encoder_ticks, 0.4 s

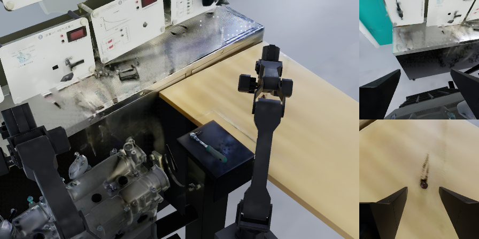R joints -43 135 112 -29 -1 0, 444 -634 65, 45 -39 -80, -66 -75 -1, 53. L joints -1 69 74 -44 0 1, 352 227 288, 77 -1 -64, -2 -100 -1, 86. Camera -505 311 1068, 64 -39 -66, -52 -85 0
1563,3587,3318,1713,2039,2044,53,2041,2836,2887,1548,2052,2057,86

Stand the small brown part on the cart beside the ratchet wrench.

1561,3645,3370,1715,2046,2041,48,2041,2836,2887,1548,2052,2057,86
